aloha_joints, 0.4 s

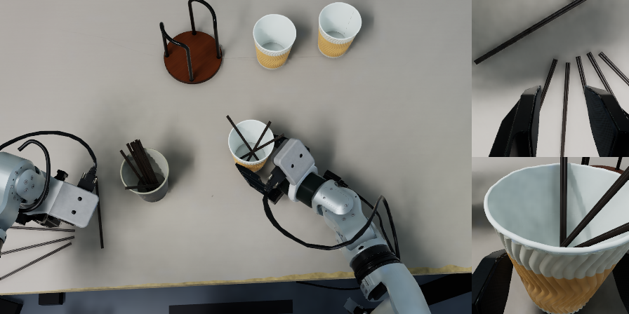R joints -41 -39 46 29 45 -7 26, 379 -44 39, 60 76 -26, 79 -62 0, 62. L joints -59 70 -56 21 1 -14 -78, 277 254 48, -4 -12 -99, -95 32 0, 32. Camera 65 -18 939, 32 0 -95, 1 -100 0
[-1.027, 1.228, -0.977, 0.359, 0.010, -0.238, -1.363, 0.39, -0.716, -0.678, 0.802, 0.512, 0.783, -0.119, 0.462, 0.76]

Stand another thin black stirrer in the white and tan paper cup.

[-1.016, 1.233, -0.993, 0.382, 0.032, -0.267, -1.350, 0.39, -0.716, -0.678, 0.802, 0.512, 0.783, -0.119, 0.462, 0.72]
